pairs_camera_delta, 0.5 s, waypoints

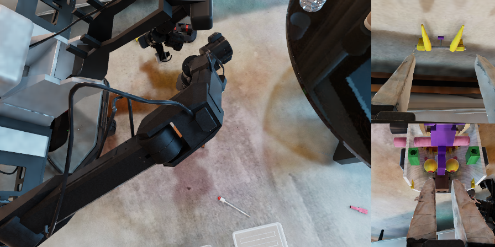R 31 -97 786, 5 15 99, -97 -24 9, 16. L -166 -370 1108, -32 -22 92, -85 49 -18, 70. Camera 987, 0 -33 -94

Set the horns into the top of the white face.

R: position x=-2 y=+0 z=+2 rotation rx=-0.2 ry=-0.2 rz=-0.2 grip=-1 | L: position x=-14 y=-14 z=+50 rotation rx=-5.7 ry=+3.4 rz=-1.4 grip=+1
